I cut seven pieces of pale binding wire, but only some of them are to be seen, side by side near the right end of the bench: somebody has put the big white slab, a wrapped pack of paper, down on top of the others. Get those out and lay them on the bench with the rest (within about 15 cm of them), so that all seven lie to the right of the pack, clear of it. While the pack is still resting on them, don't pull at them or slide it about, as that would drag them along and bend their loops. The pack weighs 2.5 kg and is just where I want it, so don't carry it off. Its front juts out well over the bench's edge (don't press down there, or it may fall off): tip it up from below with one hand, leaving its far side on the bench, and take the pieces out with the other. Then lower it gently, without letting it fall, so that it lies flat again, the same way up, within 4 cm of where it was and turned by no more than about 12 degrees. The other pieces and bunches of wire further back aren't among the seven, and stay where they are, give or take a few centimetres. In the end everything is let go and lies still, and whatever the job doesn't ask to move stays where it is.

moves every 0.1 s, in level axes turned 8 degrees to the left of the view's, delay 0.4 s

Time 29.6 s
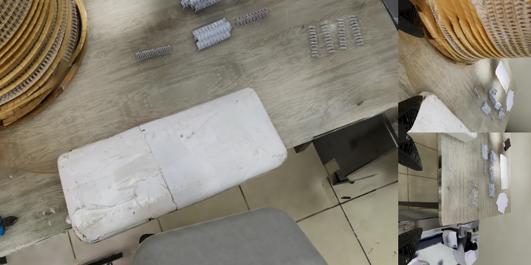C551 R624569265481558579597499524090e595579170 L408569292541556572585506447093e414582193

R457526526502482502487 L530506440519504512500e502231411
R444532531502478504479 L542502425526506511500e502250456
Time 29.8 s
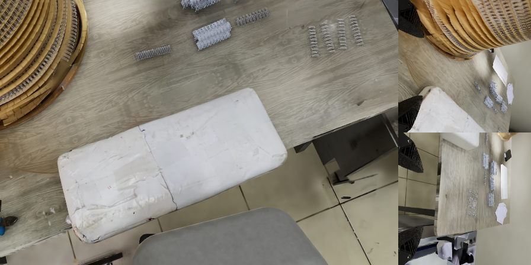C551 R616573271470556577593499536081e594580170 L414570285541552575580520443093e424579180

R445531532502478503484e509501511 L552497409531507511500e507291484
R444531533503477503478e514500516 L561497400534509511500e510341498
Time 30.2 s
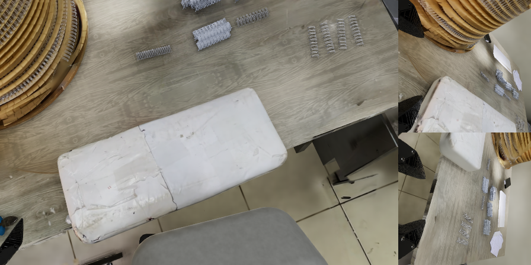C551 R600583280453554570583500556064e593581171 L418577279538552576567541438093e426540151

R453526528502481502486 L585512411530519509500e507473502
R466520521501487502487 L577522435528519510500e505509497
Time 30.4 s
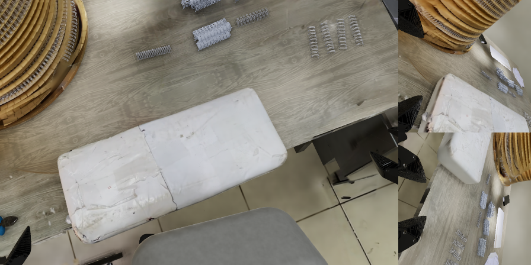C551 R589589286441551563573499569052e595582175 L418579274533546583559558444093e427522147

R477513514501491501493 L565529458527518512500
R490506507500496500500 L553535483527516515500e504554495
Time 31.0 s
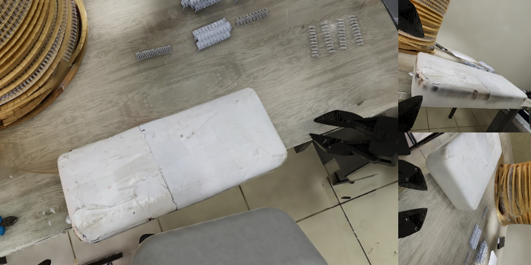C551 R568600298423547544550500587029e600584188 L446591248548515587524592470093e429518147

L511514510510503506500e485518509
L505506505505501503500e484504506
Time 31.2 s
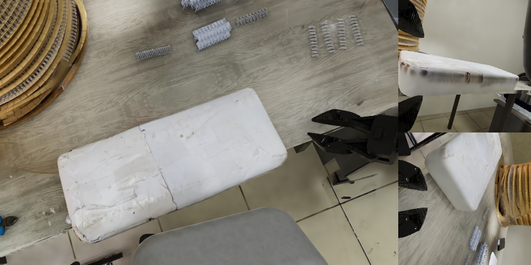C551 R568600298423547544550500587029e600584188 L453598250553507584510598486093e430529147

L506502500
hold
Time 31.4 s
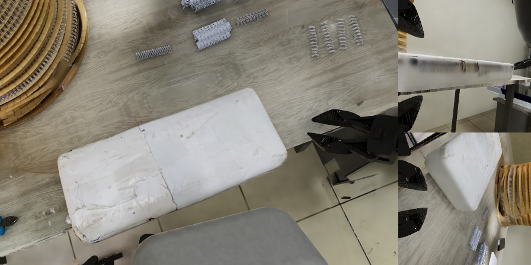C551 R568600298424547544550500587029e600584188 L457604253557502582503600496093e429537148

hold
hold
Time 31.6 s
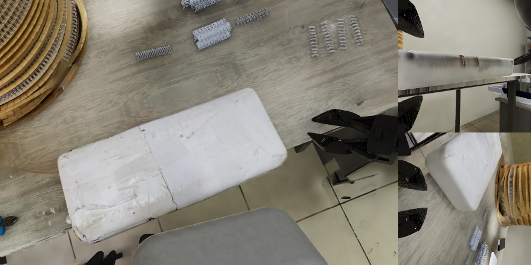C551 R568600298424547544550500587029e600584188 L458605254558500582500600501093e427539149

L506501509
L512501517
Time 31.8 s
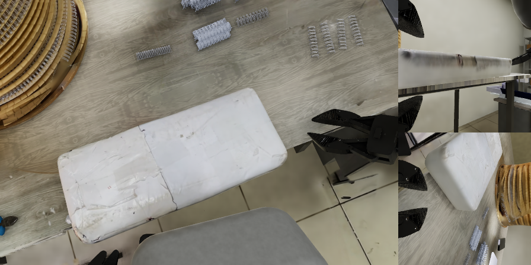C551 R568600298424547544550500587029e600584188 L458605254558500582500600501093e426539150

L517498525e484510509
L518498527e478510511
L523498524
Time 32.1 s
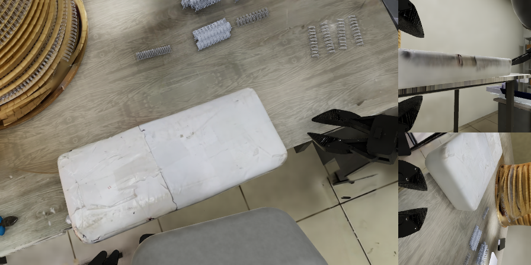C551 R568600298424547544550500587029e600584188 L459606255558501582499600499093e426540150

L522498525
L517497524e484515513
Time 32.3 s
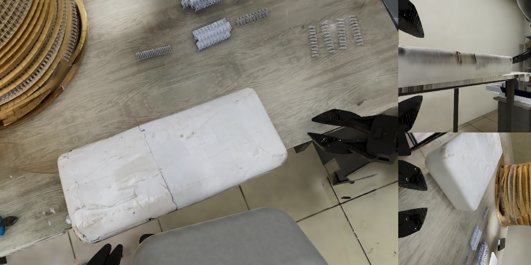C551 R568600298424547544550500587029e600584188 L461606260557501582499600500093e424542151

L514497522e479511515
L512497509500502499486
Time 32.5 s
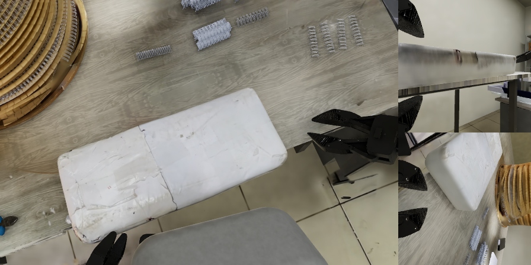C551 R568600298424547544550500587029e600584188 L466606265558501582499600499093e421545153

L506494503500501499486
L501495501500500500460
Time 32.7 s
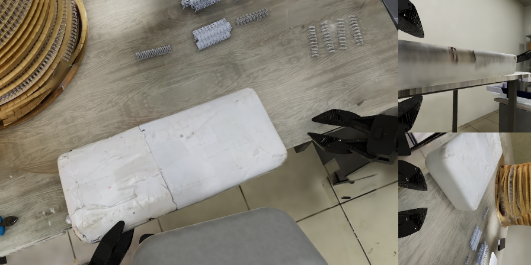C551 R568600298424547544550500587029e600584188 L468606270557500582499600500093e419548155

L500496500500500500466e487494505
L499495501499500500471e484492506
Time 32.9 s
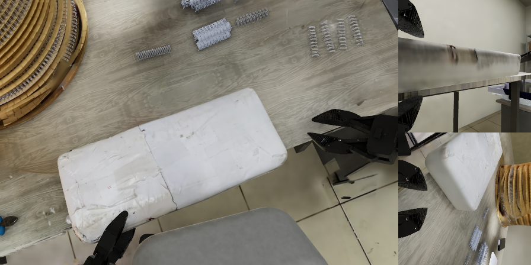C551 R568600298424547544550500587029e600584188 L471606272558500581500600500091e416549157

L500493501498500499474
L500489503495500498474
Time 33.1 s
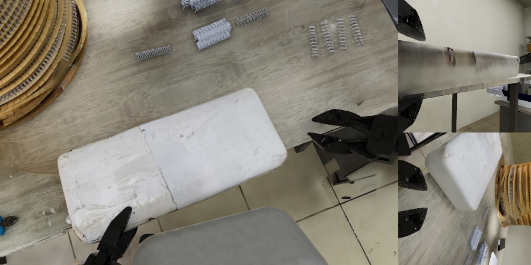C551 R568600298424547544550500587029e600584188 L472605272558500581500600500075e415549158

L499486504493500498474
L499482506492500497490
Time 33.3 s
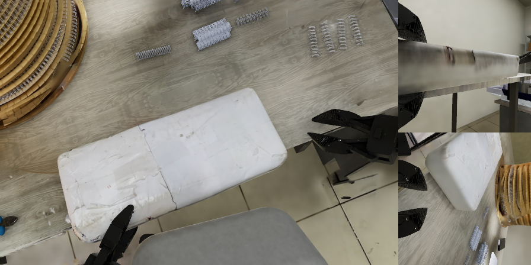C551 R568600298424547544550500587029e600584188 L471605272558502581499600499072e413547158

L499480507491500497490e485480503
L498477509489500496490e483478505
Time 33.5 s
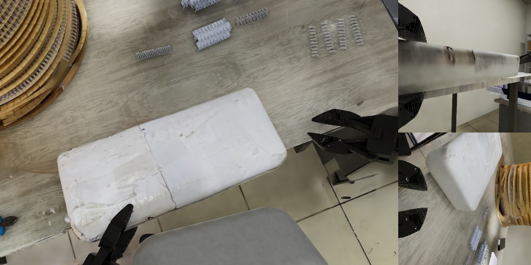C551 R568600298424547544550500587029e600584188 L471604273558504581500600495072e411545159

L498475511488500496490
L498474513488500496490
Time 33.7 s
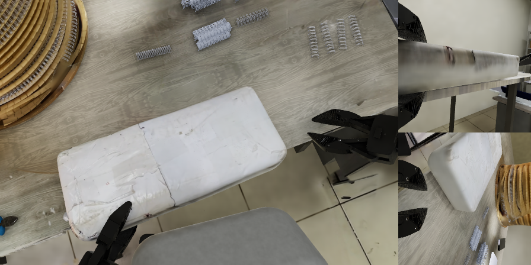C551 R568600298424547544550500587029e600584188 L471602273558509581501599488072e409542159

L498473515487500496490
L497474517487500496490
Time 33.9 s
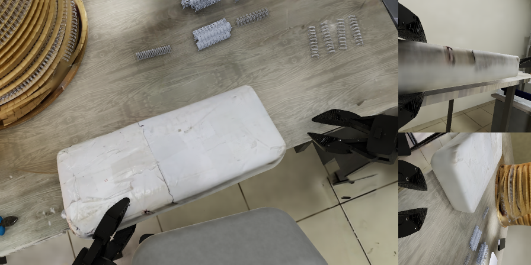C551 R568600298424547544550500587029e600584188 L471599275558516580503598478072e406538160

L496474518487500496490
L496475519487499496490
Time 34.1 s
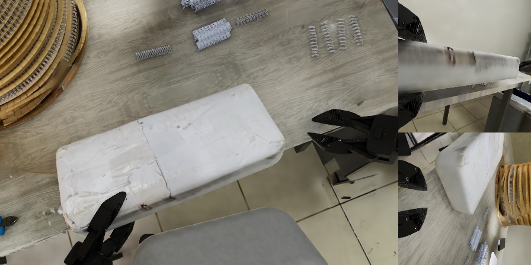C551 R568600298424547544550500587029e600584188 L470596276559523578506595468072e403534161

L496476520488499497490e492505509
L496478521488500497490e492513511
